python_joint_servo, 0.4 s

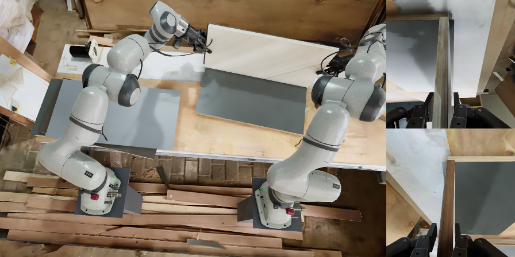R joints -9 41 -34 -86 59 88 41, 613 -623 181, 13 69 -71, -99 16 -3, 30. L joints -23 57 0 -57 -58 115 -77, 698 -63 183, -10 -78 -61, 99 -15 3, 32. Camera -193 -21 1274, 37 1 -93, 7 -100 2
right.servo_j([-0.153, 0.710, -0.592, -1.493, 1.036, 1.538, 0.715])
right.gripper.move(0.030)
left.servo_j([-0.394, 0.994, 0.003, -0.997, -1.019, 2.012, -1.348])
left.gripper.move(0.032)

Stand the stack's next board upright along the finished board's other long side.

right.servo_j([-0.220, 0.691, -0.610, -1.503, 1.047, 1.533, 0.745])
right.gripper.move(0.053)
left.servo_j([-0.320, 0.933, 0.006, -1.085, -1.022, 1.960, -1.286])
left.gripper.move(0.053)
